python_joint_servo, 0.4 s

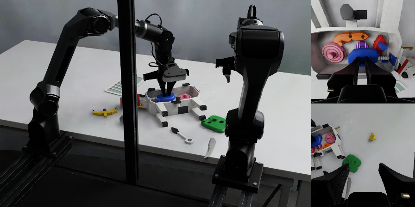R joints 15 62 -41 0 46 -1, 247 -262 182, 46 7 -88, 13 -99 0, 67. L joints -39 121 -91 4 58 101, 324 0 58, 1 1 -100, -52 86 0, 12. Camera -943 -322 740, 84 24 -49, 27 -96 0
right.servo_j([0.255, 1.083, -0.708, 0.006, 0.800, -0.016])
right.gripper.move(0.067)
left.servo_j([-0.689, 2.105, -1.582, 0.071, 1.008, 1.770])
left.gripper.move(0.012)

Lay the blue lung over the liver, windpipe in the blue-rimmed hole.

right.gripper.move(0.066)
left.servo_j([-0.682, 2.074, -1.527, 0.076, 0.984, 1.763])
left.gripper.move(0.000)
